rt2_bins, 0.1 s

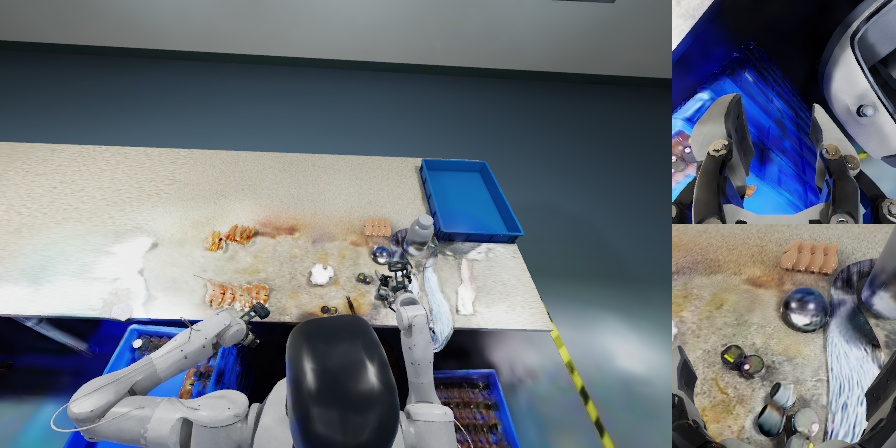R 556 -234 386, 95 16 -27, 17 -99 0, 126. L 304 301 245, 19 -13 -97, -61 -79 -1, 45. Camera -54 5 1363, 65 -1 -76, 2 -100 3

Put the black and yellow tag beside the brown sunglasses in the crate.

0 128 128 128 128 128 128 0 134 115 129 127 129 122 163
